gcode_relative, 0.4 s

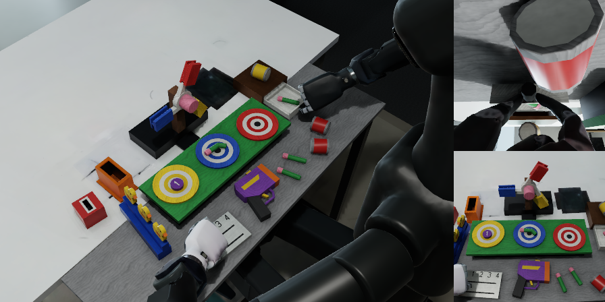R 450 -263 27, 66 1 -75, 0 100 1, 15, tips 12 101 166, 13 136 184, -2 93 119, -22 96 123, -41 100 123. L 331 248 18, 25 1 -97, 1 -100 -1, 12, tips 31 112 164, 32 148 171, 30 105 106, 50 108 102, 68 113 99. Camera -67 579 1036, 43 -45 -78, -72 -70 0

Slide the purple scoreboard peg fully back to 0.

T1 G91 G1 X0.0 Y0.0 Z0.0 A0.0 B0.0 C0.0 S0.0
T2 G91 G1 X0.3 Y0.6 Z-0.6 A0.1 B-0.2 C0.1 S3.8
T2 M100 (thumb) -0.1 2.5 -0.7
T2 M100 (index) -0.2 -3.0 -1.0
